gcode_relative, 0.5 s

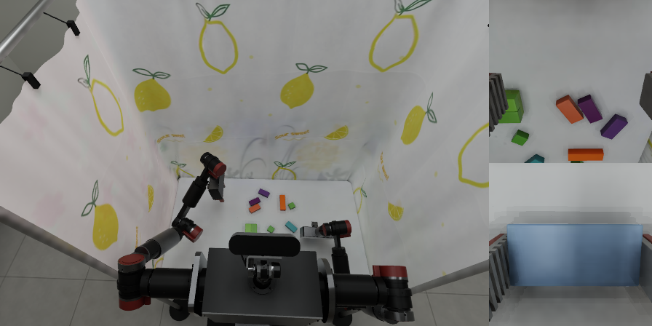R 322 -262 22, 26 -1 -96, -3 -100 0, 57. L 461 178 174, 0 -12 -99, 100 2 0, 70. Camera -142 24 1337, 56 4 -83, 4 -100 -2

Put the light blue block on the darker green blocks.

T1 G91 G1 X1.6 Y17.5 Z27.8 A6.9 B1.4 C2.5 S49.8
T2 G91 G1 X0.0 Y0.0 Z0.0 A0.0 B0.0 C0.0 S69.2
